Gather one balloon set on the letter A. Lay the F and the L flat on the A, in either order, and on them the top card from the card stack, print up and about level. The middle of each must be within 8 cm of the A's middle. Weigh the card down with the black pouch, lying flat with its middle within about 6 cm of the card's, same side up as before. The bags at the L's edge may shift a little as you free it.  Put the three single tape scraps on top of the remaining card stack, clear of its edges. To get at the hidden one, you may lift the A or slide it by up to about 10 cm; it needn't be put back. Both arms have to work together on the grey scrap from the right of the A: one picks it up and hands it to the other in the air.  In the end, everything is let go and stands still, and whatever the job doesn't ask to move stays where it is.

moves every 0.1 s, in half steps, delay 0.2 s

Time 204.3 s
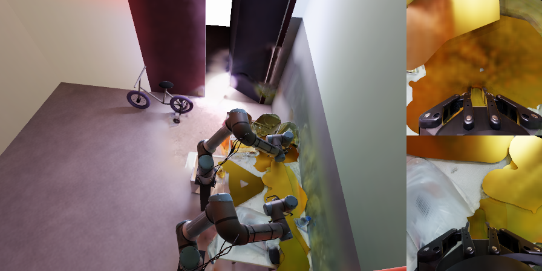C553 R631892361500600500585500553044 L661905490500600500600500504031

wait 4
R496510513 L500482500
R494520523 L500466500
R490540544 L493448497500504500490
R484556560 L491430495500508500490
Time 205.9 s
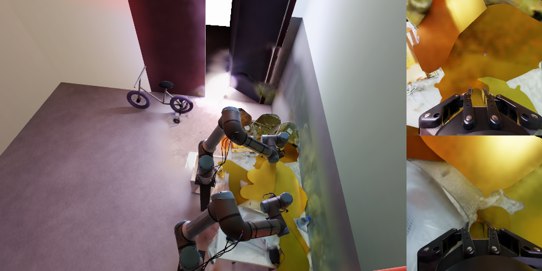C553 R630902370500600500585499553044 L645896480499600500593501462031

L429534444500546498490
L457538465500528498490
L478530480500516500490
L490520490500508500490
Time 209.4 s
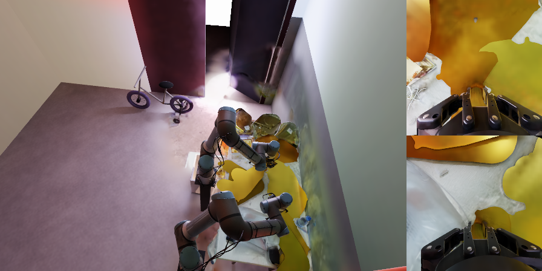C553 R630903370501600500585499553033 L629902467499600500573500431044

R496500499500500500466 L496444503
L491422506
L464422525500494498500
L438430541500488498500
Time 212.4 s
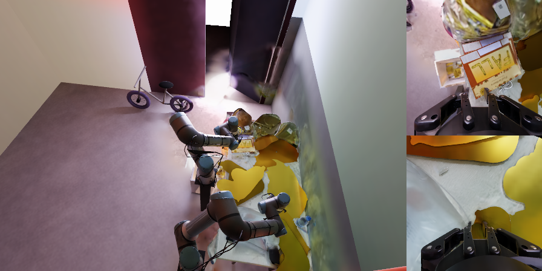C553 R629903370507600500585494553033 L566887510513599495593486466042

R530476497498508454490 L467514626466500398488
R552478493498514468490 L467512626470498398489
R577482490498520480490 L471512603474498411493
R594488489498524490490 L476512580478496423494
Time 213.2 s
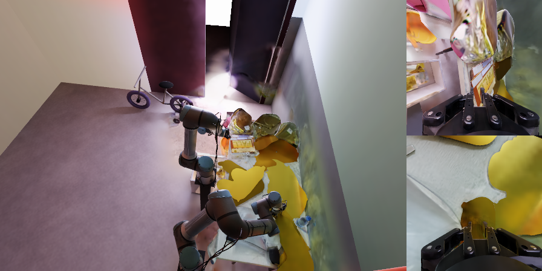C553 R640900369534594495585472545033 L560891532573562472559422479020

R522456496506504521490 L511526506478496433500
R512446498508502531490 L523522502483496450500
R508436499510500543490 L532516496490496469500
R506426499511500553490 L539512491495496483500
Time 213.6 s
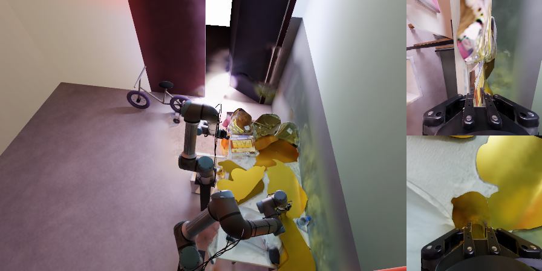C553 R646897368529595494588476540033 L560894533589531466530405490020

R504434499511500549490 L531506492499498492500
R502444500510500543490 L523504492
R500462500507500529490 L513502494
R500476500505500517490 L508500497
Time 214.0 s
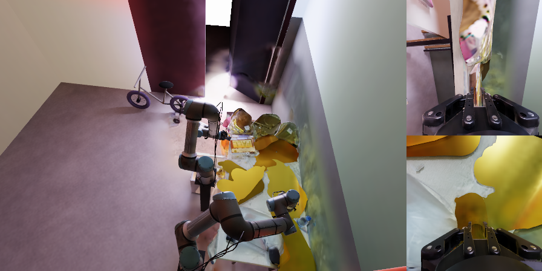C553 R646890368510599498591491539033 L564896533592521467520402493020

R500486500504500509490 L504500497
R502492500
R502494500
R502496500
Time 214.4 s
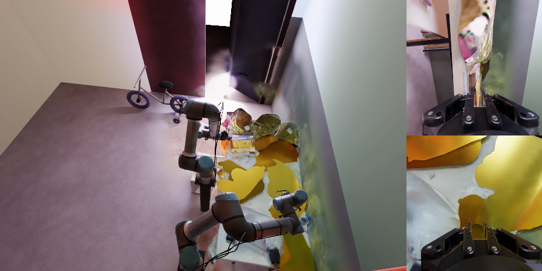C553 R646887368501600500592499539033 L565896532592521467520402493020

hold
hold
hold
hold
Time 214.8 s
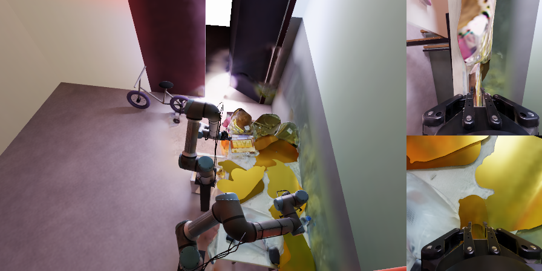C553 R646886368500600500592500539033 L565896532592521467520402493020

hold
R502500514500508500490 L500500500500500500480
R503500530500516500490 L500500502500500500480
R510502569500536500490 L500500502500500500480
R513504605500552500490
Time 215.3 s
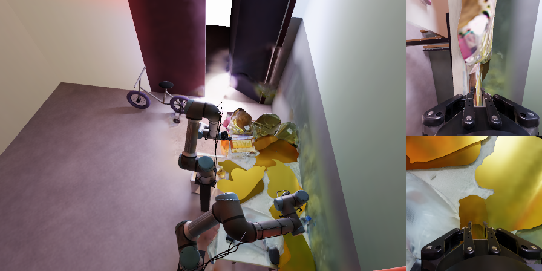C553 R647886368500600501592500539033 L565896532592521467520402493020

R516504623500562500490 L500500502500500500495
R519504629500566500490
R519504619500566500490
R519504608498566500490
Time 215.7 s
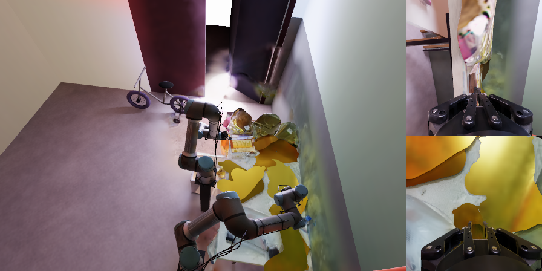C553 R648886378500600501598500521033 L565896532592521467520402493003

R526502611498578500490
R531502618500590500490
R530502612500596500490
R524502603500596500490
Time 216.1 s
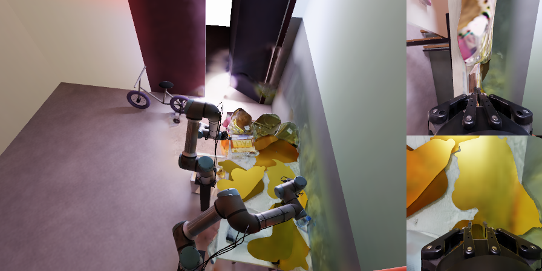C553 R651887392500600500600500492033 L565896532592521467520402493003

R512502591500604502490
R503502583500612502490
R480508571500620502490
R460516562500626502490
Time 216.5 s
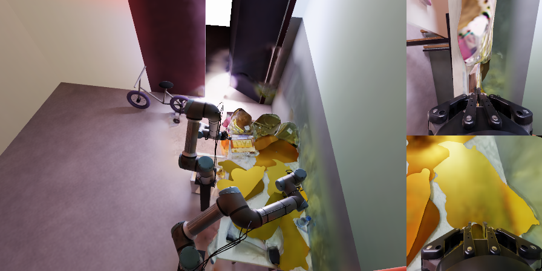C553 R654887405501600500588500453033 L565896532592521467520402493003

R436526550500626500490
R416534539500624500490
R413534528500610500490
R420530520500596500490
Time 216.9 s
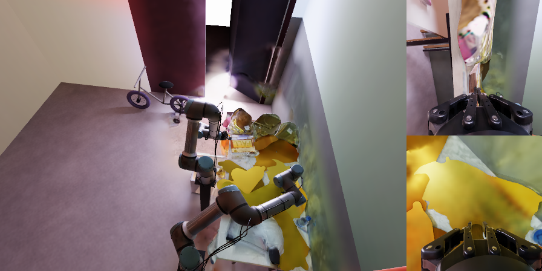C553 R651889412500600500554500416033 L565896532592521467520402493003

R437540513500570500490
R453550508500546500490
R468552506500526500490
R480552503500514498490
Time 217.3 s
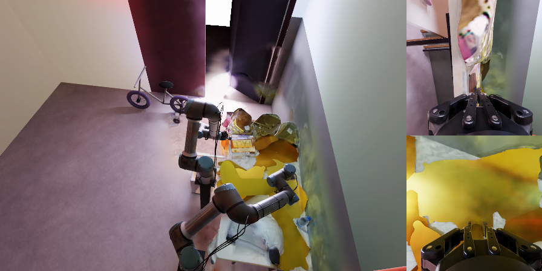C553 R641894415500600500516500401033 L565896532592521467520402493003

R489538504500508498490
R492526503
R496518501
R496510501
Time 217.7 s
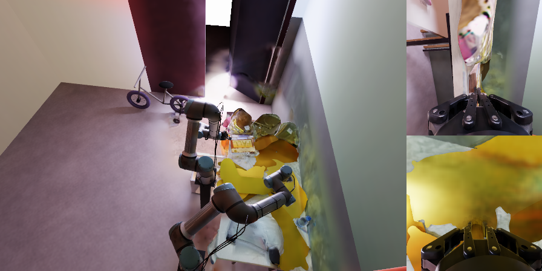C553 R639899416500600500508500400033 L565896532592521467520402493003

R498506500
R498504500
hold
hold
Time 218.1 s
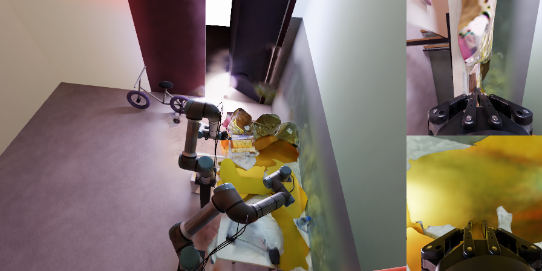C553 R639900416501600500507500400033 L565896532592521467520402493003

hold
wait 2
R500498500500498502523 L493490497
R500498500500498502523 L487482494
R500498500500498500523 L490446479500506500497
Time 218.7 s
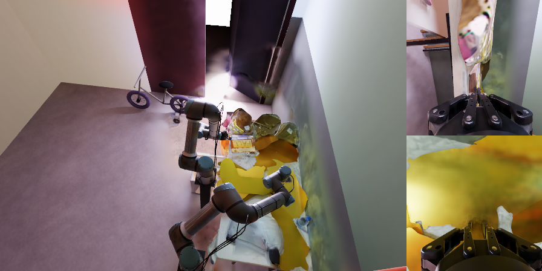C553 R638901416500600500507500400033 L565896532592521467520402493003

R500498500502500500523 L496414464500512500497
R502482500502500500517 L506404432500520500497
R502466500 L517402403500528500498
R499430492 L528424361500536500498
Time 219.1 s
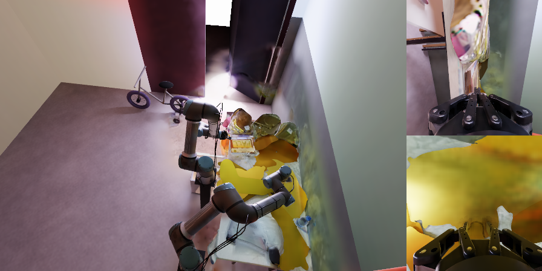C553 R638901416500600500507500400055 L564891530591521465520402493002

R498396486 L536446325500542500498
R487392448500500498506 L542466300502546502498
R476396409500500498506 L543478285502550502498
R460414355500500498514 L541488284502550502498
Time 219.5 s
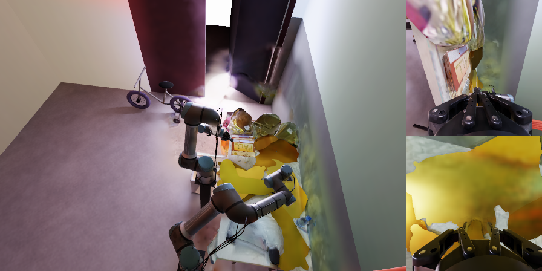C553 R638895415500600500507500400056 L567881515586521453519402490002

R446430312500500500513 L538496288502548502498
R439438283500500500516 L530510302502546502498
R434444266500500500515 L524520315502542502498
R433454262500502500515 L518530326502540502498
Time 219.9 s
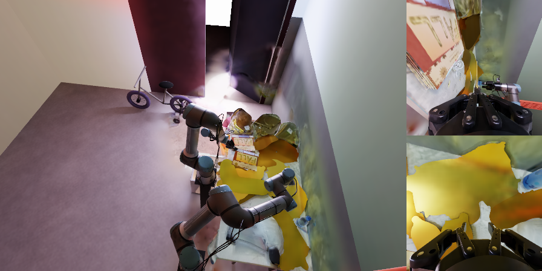C553 R634884400500600500507500400065 L572880490574522437517403486002

R436460264500502498514 L513538333502540502498
R444472287500496498511 L509540354503534504498
R452480311500492498510 L506538371503530504498
R460490322500462498500 L502542410512522510514
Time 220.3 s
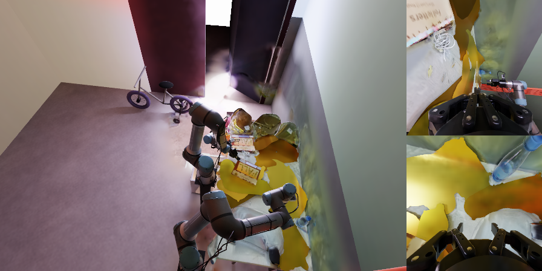C553 R627878372500600500507500400080 L575883469562524425515403482002

R465496327500436500500 L500544441523514516512
R469506317500406500500 L498548468535508524512
R472512306500384500500 L498550486544504529512
R476520297500370498500 L500546498548500530500
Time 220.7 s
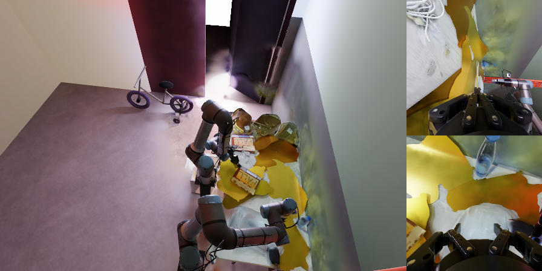C553 R622877349500600500520500402087 L576888456553529420516404476008

R477526291500362498500 L499542504550500532500
R479530288500358498500 L499534508550498532500
R478532286500356498500 L498528511550498530500
R481530302500366498500 L496520513550498530500
